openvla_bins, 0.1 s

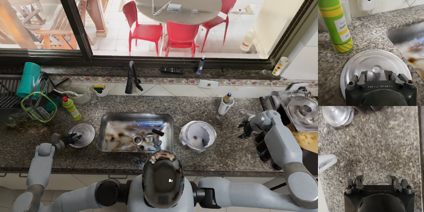R 493 163 1192, -11 34 94, -18 92 -35, 60. L -581 207 1390, 25 -20 95, 93 30 -18, 43. Camera 1479, 2 -56 -83

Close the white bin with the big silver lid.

128 128 128 128 128 128 153 128 128 129 128 128 128 105
